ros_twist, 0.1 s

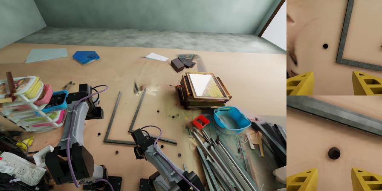R 162 -55 45, 24 8 -97, 28 -96 0, 36. L 283 229 221, 28 7 -96, 18 -98 -2, 41. Camera -101 -66 813, 70 4 -71, 6 -100 1

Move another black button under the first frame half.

right_twist: {linear: {x: 0.000, y: 0.000, z: 0.000}, angular: {x: 0.02, y: -0.01, z: 0.00}}
right_gripper: {position: 0.037}
left_twist: {linear: {x: 0.000, y: -0.002, z: -0.008}, angular: {x: -0.02, y: 0.03, z: 0.01}}
left_gripper: {position: 0.042}
